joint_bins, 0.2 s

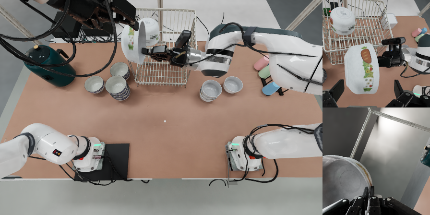R joints 14 -4 33 -125 135 120 -74, 348 91 534, 4 97 22, 40 19 -89, 7. L joints -28 -32 -19 -103 -11 108 -34, 280 123 682, 38 -43 -82, -30 -89 33, 89. Camera -55 18 936, 36 1 -93, -1 -100 -2

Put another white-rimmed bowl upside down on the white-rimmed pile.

128 128 128 128 128 128 128 0 128 127 128 127 128 129 128 255
